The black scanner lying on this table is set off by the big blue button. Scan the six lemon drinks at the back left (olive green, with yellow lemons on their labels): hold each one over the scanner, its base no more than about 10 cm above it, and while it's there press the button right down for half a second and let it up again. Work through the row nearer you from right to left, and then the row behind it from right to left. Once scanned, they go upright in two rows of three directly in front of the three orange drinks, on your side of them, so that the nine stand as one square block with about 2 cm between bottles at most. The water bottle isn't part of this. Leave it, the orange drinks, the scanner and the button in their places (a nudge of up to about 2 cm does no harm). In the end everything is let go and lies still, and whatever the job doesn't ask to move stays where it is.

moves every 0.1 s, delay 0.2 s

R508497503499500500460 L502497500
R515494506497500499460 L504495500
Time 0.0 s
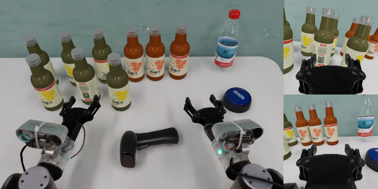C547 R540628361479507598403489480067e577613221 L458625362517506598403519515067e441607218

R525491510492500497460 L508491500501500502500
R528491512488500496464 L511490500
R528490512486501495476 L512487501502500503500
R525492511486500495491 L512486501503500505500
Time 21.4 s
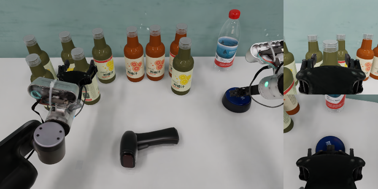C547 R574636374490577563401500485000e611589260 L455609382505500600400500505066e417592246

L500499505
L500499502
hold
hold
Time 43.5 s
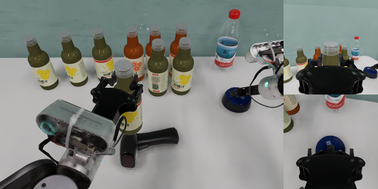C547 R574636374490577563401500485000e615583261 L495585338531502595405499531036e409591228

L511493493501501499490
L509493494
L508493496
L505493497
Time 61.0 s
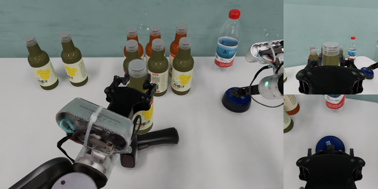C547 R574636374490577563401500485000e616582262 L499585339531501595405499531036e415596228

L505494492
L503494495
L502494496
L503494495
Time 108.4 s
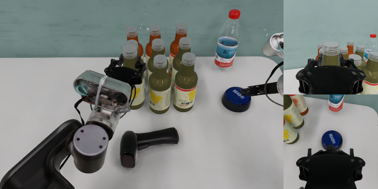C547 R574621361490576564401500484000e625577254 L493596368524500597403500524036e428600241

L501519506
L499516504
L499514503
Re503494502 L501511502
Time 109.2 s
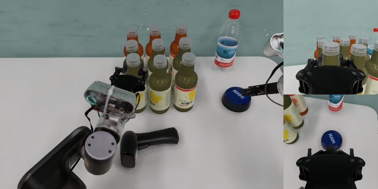C547 R575621361490576564401501484000e626575254 L494606372523499597403500523036e432601242

L500509500
L499507500
L500504500
L500503500
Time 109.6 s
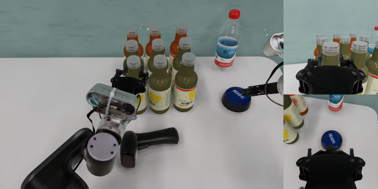C547 R575621361490576564401501484000e626575254 L494608372522500597403501522036e433602242

L499502500
L499502500
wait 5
R500500500500500500540 L499501500500500501531
R500500500500500500540 L499501500500500501531
R500500500500500500540 L500502500500500500528
R500500500500500500539 L500504500499500500510
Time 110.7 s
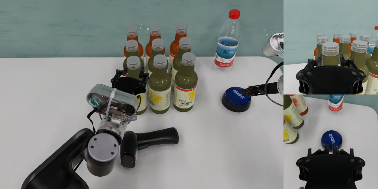C547 R575621361490576564401501484028e626575254 L494607372522500597403500522057e433602242

R500500500500500500526 L499505500
R500500500500500500514 L500505499
L500504499
L500504499
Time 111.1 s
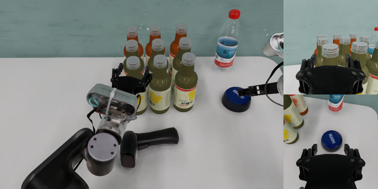C547 R575621361490576564401500484066e626575254 L494607372522499597403500522066e433602242

L499505500
L499505500
L497505491
L495504482
L493502472
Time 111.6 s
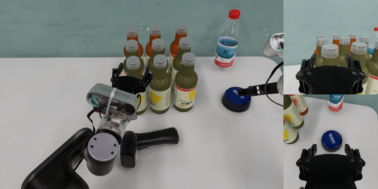C547 R575621361490576564401500484066e626575254 L494607371522499597403500522066e432602241

L493499469
L496500479
L497498483
L495496483
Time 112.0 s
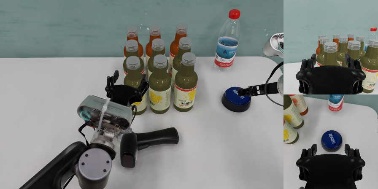C547 R575621361490576564401500484066e626575254 L492605361522499597403500522066e427601234

L495497484
L497498487
L497498490
L498498492
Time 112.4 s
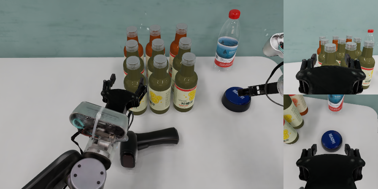C547 R575621361490576564401500484066e626575254 L491602356522499597403500522066e424601230

L498499493
L498500493
L498500494
L498500495
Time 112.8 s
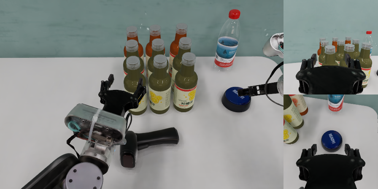C547 R575621361490576564401500484066e626575254 L490600353522499597403500522066e423600228

Re502495502 L498501496
Re502495502 L498503497
L499505498
L499505499
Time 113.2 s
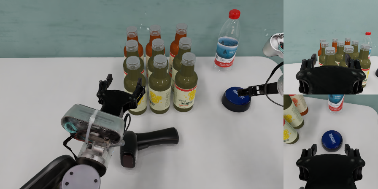C547 R575621361490576564401500484066e626574254 L490598351522499597403500522066e422600227

L499505500
L499505500
L499505500
L499505499
L499505499
L500504499
L500504500
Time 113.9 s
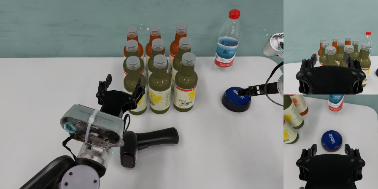C547 R575621361490576564401500484066e627573254 L489598351522499597403500522066e422600227

L500504500
L500504500
L500503500
L500503499
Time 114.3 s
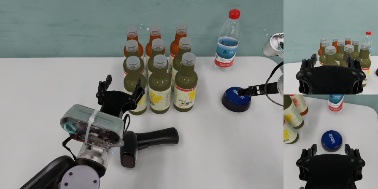C547 R575621361490576564401500484066e627573254 L489599351522499597403500522066e421600227

L500503499
L500502500
L500502500
L500502499
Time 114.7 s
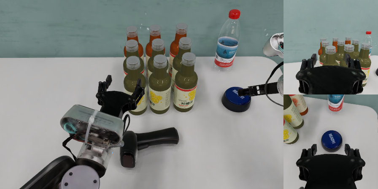C547 R575621361490576564401500484066e627573254 L489599351522500598402500522066e422600227

L500502500
L500502500
L500502500
L500502500
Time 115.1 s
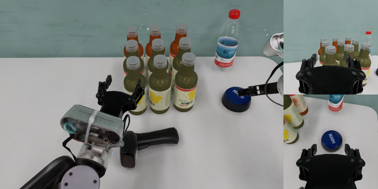C547 R575621361490576564401500484066e627573254 L489599351522500598402500522066e422600227

L500502499
hold
hold
hold
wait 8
done
